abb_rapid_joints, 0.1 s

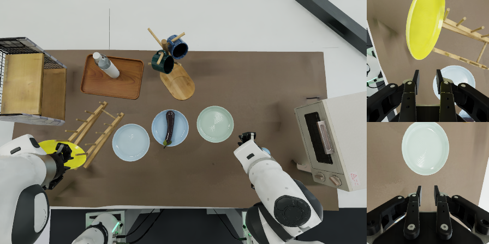R joints 28 -27 -3 -148 -23 143 -45, 448 -233 196, 42 -2 -91, 91 -5 42, 27. L joints 31 -43 -35 -133 -11 99 -67, 374 391 270, -1 21 -98, 97 -24 -6, 31. Camera 444 -6 866, 12 0 -99, 0 -100 0
T_ROB_R: MoveAbsJ [27.6,-27.1,-3.0,-148.2,-23.3,142.5,-44.8], vmax, fine, tool0;
T_ROB_R: g_MoveTo 26.6;
T_ROB_L: MoveAbsJ [31.1,-42.8,-34.6,-133.2,-10.8,98.6,-67.3], vmax, fine, tool0;
T_ROB_L: g_MoveTo 31.3;

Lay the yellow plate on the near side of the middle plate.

T_ROB_R: g_MoveTo 27.4;
T_ROB_L: MoveAbsJ [36.7,-26.0,-34.3,-118.4,-0.7,87.9,-57.1], vmax, fine, tool0;
T_ROB_L: g_MoveTo 31.8;
